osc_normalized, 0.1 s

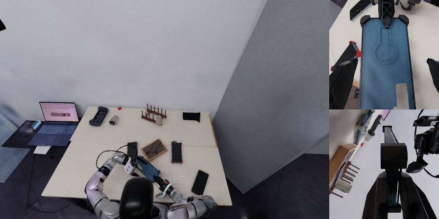R 229 -34 99, 65 76 -3, -43 40 81, 13. L 264 48 134, -20 -80 -56, -62 55 -57, 82. Camera -101 -68 1036, 70 -3 -71, -2 -100 2

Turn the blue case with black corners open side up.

[-0.001, -0.002, -0.002, 0.223, 0.253, -0.006, 1.00, -0.002, 0.003, -0.001, 0.000, 0.000, 0.000, -1.00]
